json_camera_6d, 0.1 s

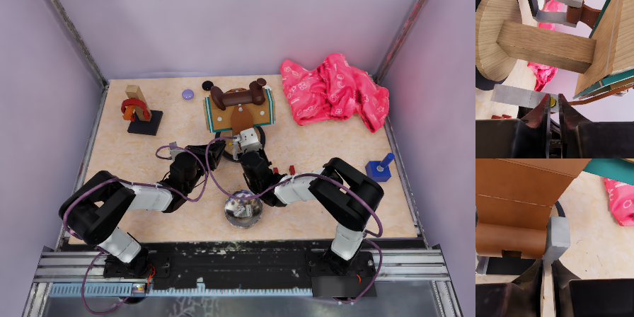R 59 -32 1006, -8 -70 71, 94 -29 -19, 8. L -55 -45 962, 35 -69 63, -7 -69 -72, 6. Camera 951, -3 -49 -87
{"right": {"position": [0.059, -0.032, 1.006], "rotation": [-0.340, -0.652, -0.678, 0.937, -0.293, -0.187], "gripper": 0.008}, "left": {"position": [-0.055, -0.045, 0.962], "rotation": [-0.934, -0.207, 0.291, -0.072, -0.689, -0.721], "gripper": 0.006}}

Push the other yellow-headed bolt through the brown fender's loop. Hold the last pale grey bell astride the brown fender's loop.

{"right": {"position": [0.059, -0.032, 1.006], "rotation": [-0.340, -0.652, -0.678, 0.937, -0.293, -0.187], "gripper": 0.000}, "left": {"position": [-0.055, -0.042, 0.964], "rotation": [-0.933, -0.207, 0.294, -0.070, -0.698, -0.713], "gripper": 0.006}}
